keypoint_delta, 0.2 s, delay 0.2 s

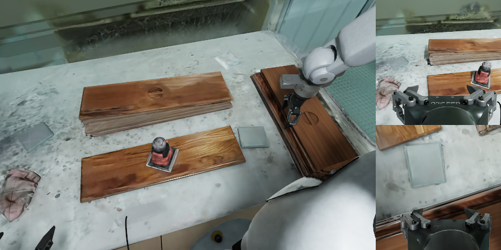R 390 705 502, 2 100 8, 10 -8 99, 89. L -329 473 62, -8 58 81, 99 -1 11, 102. Camera 809, -1 83 56, 100 1 0

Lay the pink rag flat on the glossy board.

R471518481522492475494511486 L500500500504500501496500499
